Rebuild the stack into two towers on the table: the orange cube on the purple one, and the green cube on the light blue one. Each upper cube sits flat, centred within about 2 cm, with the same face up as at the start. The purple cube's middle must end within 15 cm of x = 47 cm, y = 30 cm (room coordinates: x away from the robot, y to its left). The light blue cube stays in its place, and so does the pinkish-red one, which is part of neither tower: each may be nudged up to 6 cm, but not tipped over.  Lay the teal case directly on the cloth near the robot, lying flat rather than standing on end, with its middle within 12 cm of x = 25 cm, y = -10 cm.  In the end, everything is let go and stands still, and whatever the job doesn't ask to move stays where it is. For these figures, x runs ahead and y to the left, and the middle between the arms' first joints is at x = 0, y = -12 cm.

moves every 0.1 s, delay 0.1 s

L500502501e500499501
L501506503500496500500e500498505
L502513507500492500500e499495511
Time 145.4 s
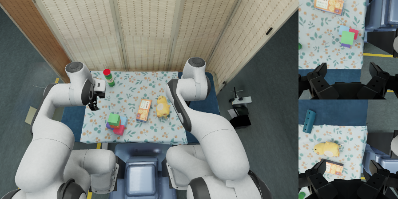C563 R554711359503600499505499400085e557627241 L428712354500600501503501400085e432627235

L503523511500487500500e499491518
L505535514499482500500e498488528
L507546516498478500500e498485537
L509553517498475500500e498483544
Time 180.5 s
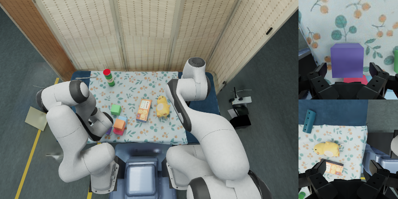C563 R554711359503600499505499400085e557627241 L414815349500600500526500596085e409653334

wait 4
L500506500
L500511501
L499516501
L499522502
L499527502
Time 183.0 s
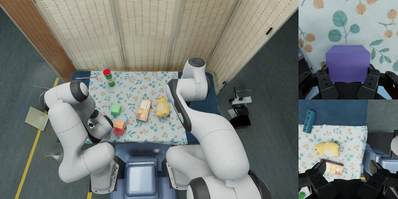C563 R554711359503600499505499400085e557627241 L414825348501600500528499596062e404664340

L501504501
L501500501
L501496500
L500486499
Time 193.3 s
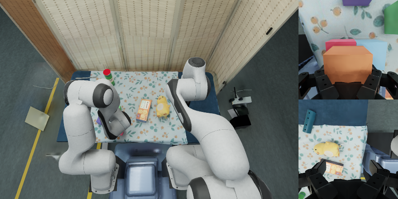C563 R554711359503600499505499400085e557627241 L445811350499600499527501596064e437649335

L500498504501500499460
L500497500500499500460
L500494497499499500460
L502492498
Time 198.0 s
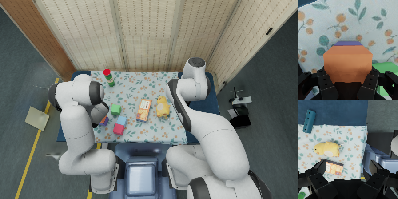C563 R554711359503600499505499400085e557627241 L405809367500600500527500596061e427647333

hold
L500503500
L500505500
L500507500
L499508500
L499506500500500500524
L499504501500500500524
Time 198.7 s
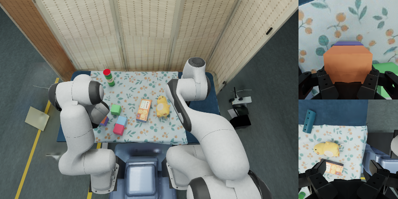C563 R554711359503600499505499400085e557627241 L405810367500600500527500596061e426648334

L499501501500500500524
L500500501500500500518
hold
hold
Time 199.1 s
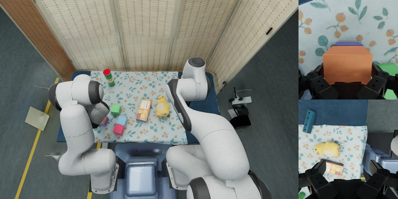C563 R554711359503600499505499400085e557627241 L405811367500600500527500596085e426648334

L500486497499500499500
L501472495498500499500
L503456491496501499500
L509441487495501498500
L522440494497499498500
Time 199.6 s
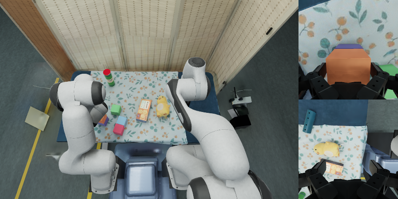C563 R554711359503600499505499400085e557627241 L402807367499600498528502596085e430645332

L534445500499498498500
L541463508500497498500
L543480514499496499500
L541493518499495500500
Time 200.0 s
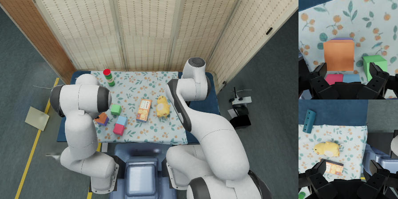C563 R554711359503600499505499400085e557627241 L410793372500600500526500596085e438636322

L527499511498496500500
L523506516498496501500
L521513520498496501500
L522517523499496501500
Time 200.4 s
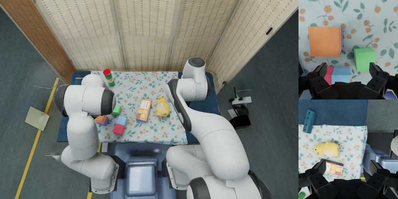C563 R554711359503600499505499400085e557627241 L419792379500600502523498597085e443636321

L525524524498495501500
L526529523498495500500
L523531520498494500500
L519531518498494500500
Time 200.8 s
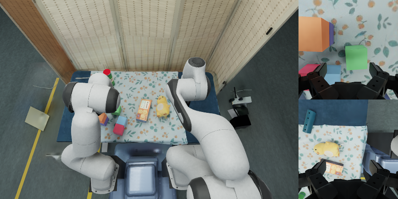C563 R554711359503600499505499400085e557627241 L425797386500600502521498598085e446642326

L514528514498494501500
L510525512499495501500
L507521509499496500500
L506519507500496500500
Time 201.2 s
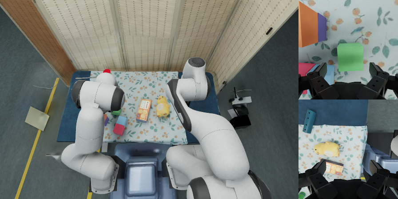C563 R554711359503600499505499400085e557627241 L429805390500600501519499598085e449649332

L504517505500497500500
L502515504500497500500
L502512503
L501510503
